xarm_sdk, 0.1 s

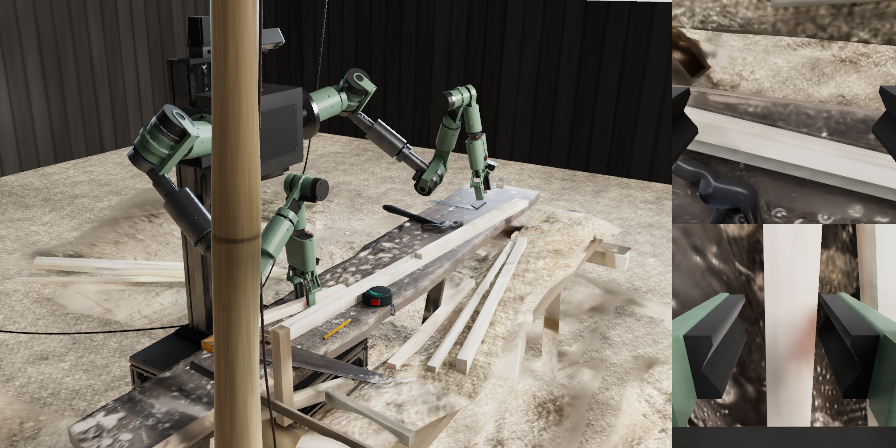R 228 -133 18, 2 10 -99, 96 -27 -1, 37. L 462 528 175, 19 10 -98, 13 -99 -8, 75. Camera 1229 -1488 845, -52 78 -34, 83 55 0
right.set_servo_cartesian([228.4, -133.3, 17.5, -179.6, -6.0, 74.1])
right.set_gripper_position(416)
left.set_servo_cartesian([461.5, 528.3, 175.5, -175.4, -11.5, 6.4])
left.set_gripper_position(850)

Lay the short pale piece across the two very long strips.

right.set_servo_cartesian([228.3, -133.4, 13.5, -179.6, -5.9, 74.0])
right.set_gripper_position(397)
left.set_servo_cartesian([461.6, 528.4, 175.5, -175.4, -11.5, 6.4])
